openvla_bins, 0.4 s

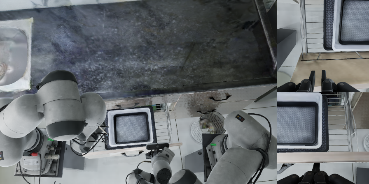R 100 344 1477, -4 -10 99, 100 -9 3, 0. L -251 249 1424, 9 47 88, 99 -13 -4, 15. Camera 1326, 1 -32 -95

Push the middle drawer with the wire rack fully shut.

123 86 144 151 125 128 1 128 128 128 128 128 128 45
